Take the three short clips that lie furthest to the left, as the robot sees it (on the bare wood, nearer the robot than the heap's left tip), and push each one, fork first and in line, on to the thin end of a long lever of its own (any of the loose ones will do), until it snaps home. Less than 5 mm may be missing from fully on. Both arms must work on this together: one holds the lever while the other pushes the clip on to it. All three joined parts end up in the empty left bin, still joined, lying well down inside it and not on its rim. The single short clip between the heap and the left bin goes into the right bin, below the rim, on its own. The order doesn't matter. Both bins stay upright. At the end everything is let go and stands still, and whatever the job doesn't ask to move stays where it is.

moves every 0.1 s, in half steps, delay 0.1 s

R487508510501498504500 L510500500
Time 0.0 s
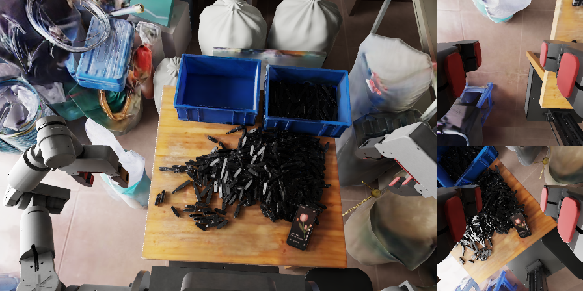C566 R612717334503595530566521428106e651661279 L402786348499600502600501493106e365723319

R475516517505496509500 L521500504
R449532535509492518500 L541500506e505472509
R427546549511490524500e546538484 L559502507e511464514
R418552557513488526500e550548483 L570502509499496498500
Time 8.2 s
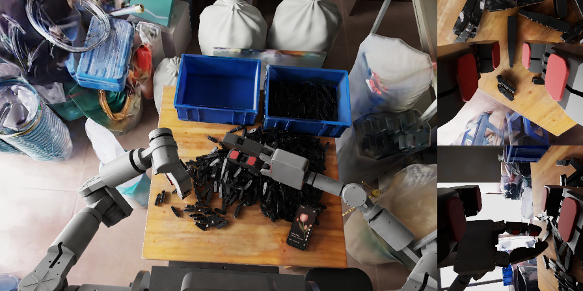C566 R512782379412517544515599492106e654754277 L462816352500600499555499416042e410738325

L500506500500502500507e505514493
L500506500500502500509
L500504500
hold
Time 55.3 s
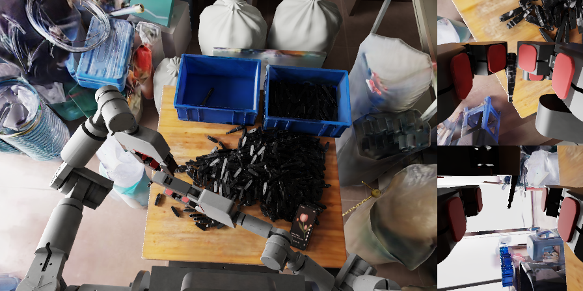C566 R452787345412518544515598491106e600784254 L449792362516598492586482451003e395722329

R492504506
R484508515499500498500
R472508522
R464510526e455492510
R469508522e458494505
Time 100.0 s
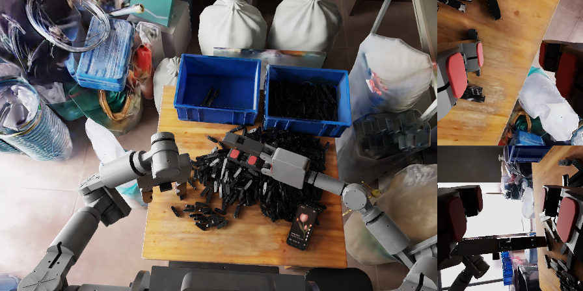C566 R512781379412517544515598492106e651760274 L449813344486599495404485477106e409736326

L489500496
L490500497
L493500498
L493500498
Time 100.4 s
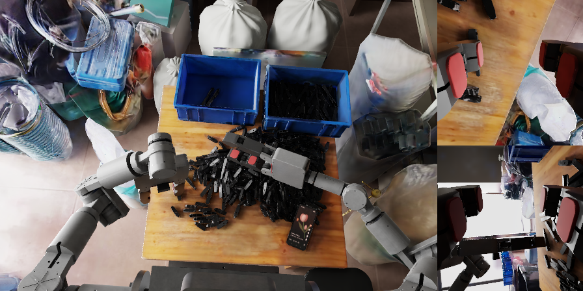C566 R512781379412517544515598492106e651760274 L447813344486599495404485477106e408737326

L493500498e487494503
L493500498e487492503
L493498498
L494500499
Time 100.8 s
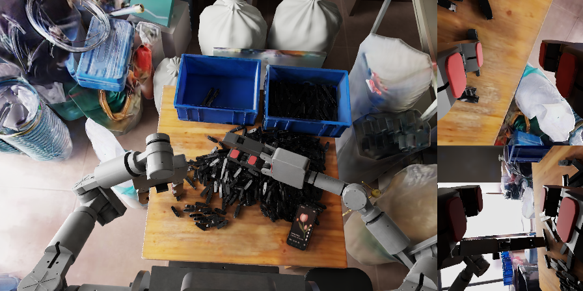C566 R512781379412517544515598492106e651760274 L446813344486599495404485477106e406736326

L494500499
L496500498
L495500497
L493500498
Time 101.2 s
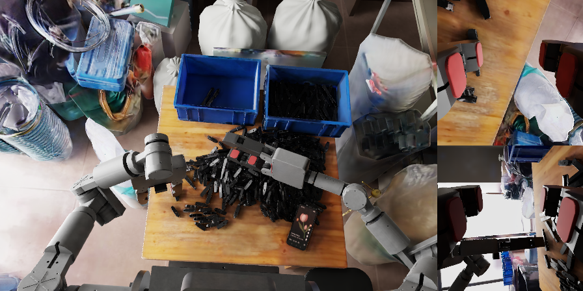C566 R512781379412517544515598492106e651760274 L445813343485599495404485477106e405736326

L494500499
L496500498
L494500499
L493500498
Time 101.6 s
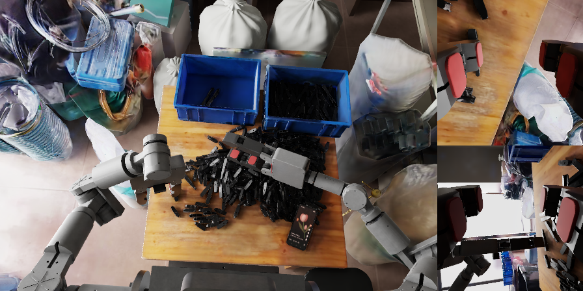C566 R512781379412517544515598492106e651760274 L444813343486599495404485477106e404737326

L496498498
hold
hold
hold
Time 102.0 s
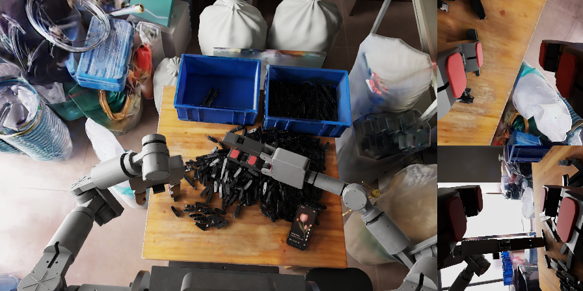C566 R512781379412517544515598492106e651760274 L443813343485599495404485477106e404737326

L499500498
L500500500
L500500500
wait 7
L503494500
L504486502500496500500
L521484507500480500500
L540484512500468500500
L552494515502458499500
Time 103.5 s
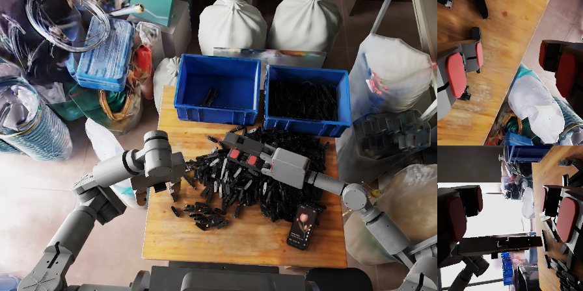C566 R512781379412517544515598492106e651760274 L445811343485599493407483468106e407735327

L559502517502450499500
L544514514500466500500e528486501
L523524507500484500500e512498499
L510522503500492500500
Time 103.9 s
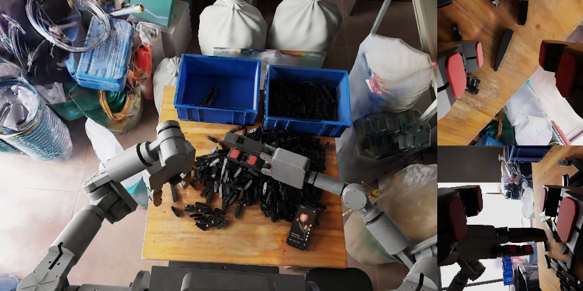C566 R512781379412517544515598492106e651760274 L455812346488599490419484443106e415732327

L503516500
L507508502
L511502504
L514500505
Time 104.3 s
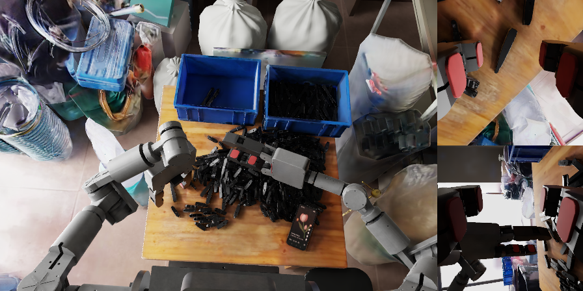C566 R512781379412517544515598492106e651760274 L456815346488599489421484441106e415733327

L515500506
L514500505
L514500505
L508500504
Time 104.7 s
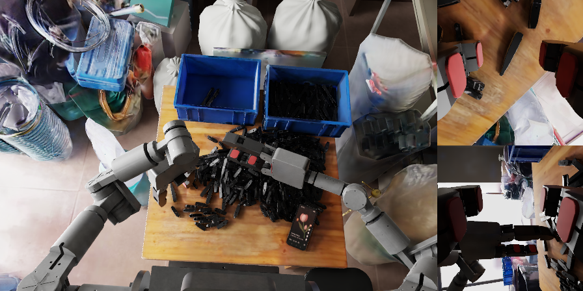C566 R512781379412517544515598492106e651760274 L459816347488599489421484441106e418731327

L504500502
L499496498
L498492497
L495480497500504497500
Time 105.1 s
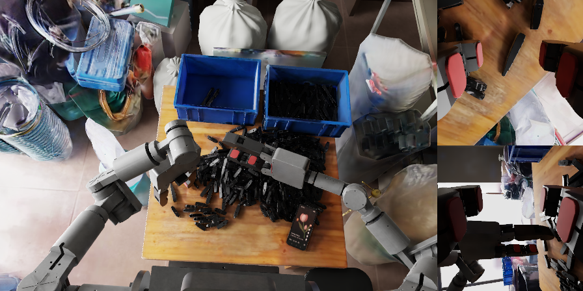C566 R512781379412517544515598492106e651760274 L459815347488599489421484441106e418731327

L490468497502508496500
L489474506505522493500
L490484513507536489500
L489498519507544487500
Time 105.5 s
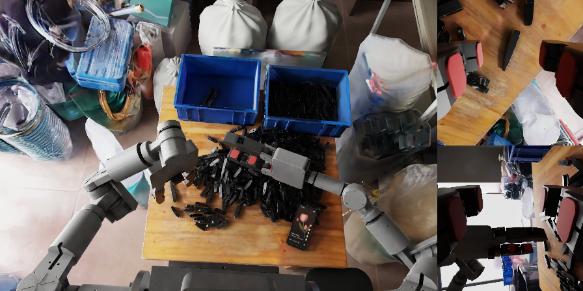C566 R512781379412517544515598492106e651760274 L458810348491599493414489451106e414731327

L489508521508548484500
L491508515506534488500
L495508509502520493500
L498504504500508497500e496514495
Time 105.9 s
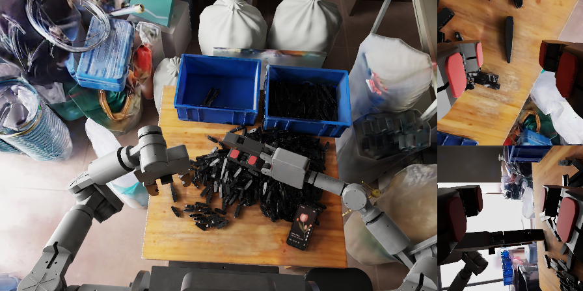C566 R512781379412517544515598492106e651760274 L455811352499600499403499477106e403734327

Le508510497
hold
hold
hold
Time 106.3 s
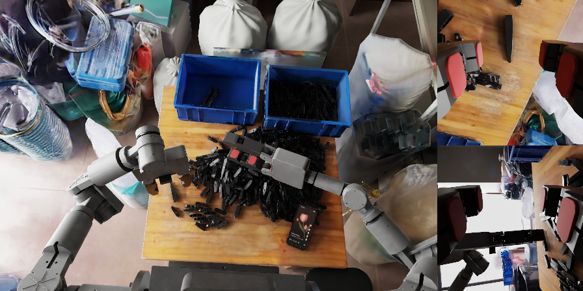C566 R512781379412517544515598492106e651760274 L455811352500600499402500479106e403735327

L504500499500498500494
L506502498500494500494
L505506496500496500488
L502510499500500500488
L500510500500500500488
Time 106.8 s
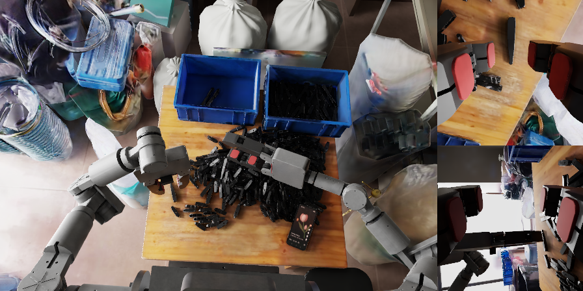C566 R512781379412517544515598492106e651760274 L456812351500600499403500476076e403736326

L500510500500500500488
L500512500500500500488
L501512502500500500488
L498514501
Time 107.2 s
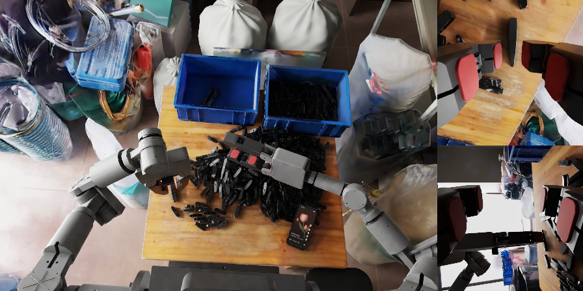C566 R512781379412517544515598492106e651760274 L457814351500600499403500476051e403738326

L500516500502500499488e505522491
L500516500500500500491e508522491
L498516501500500500513
L500510500
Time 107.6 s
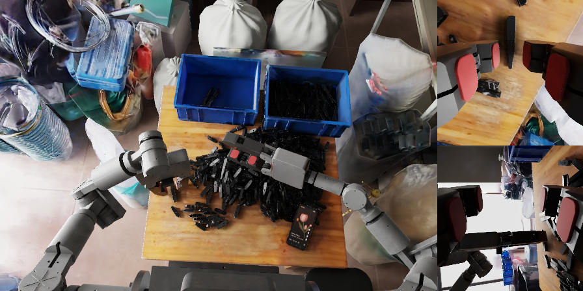C566 R512781379412517544515598492106e651760274 L456817351500600499403500476048e404741324

L500508500
L500508500500500500511
L500506500
hold
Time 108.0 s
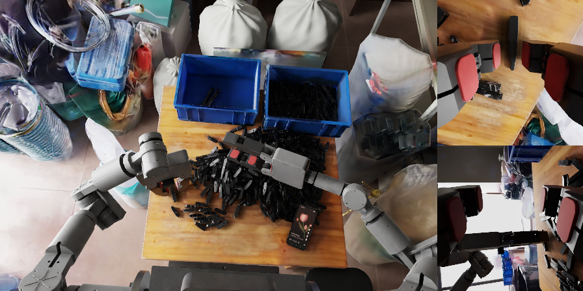C566 R512781379412517544515598492106e651760274 L457819351501600500403501476040e404742324

L500502500500500500509e510508497
Le510508497
hold
hold
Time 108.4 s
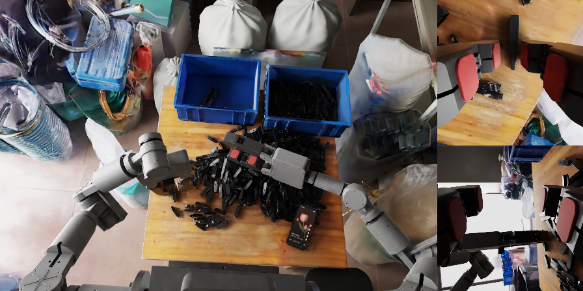C566 R512781379412517544515598492106e651760274 L457819352501600500403501476045e404743323

hold
hold
hold
hold
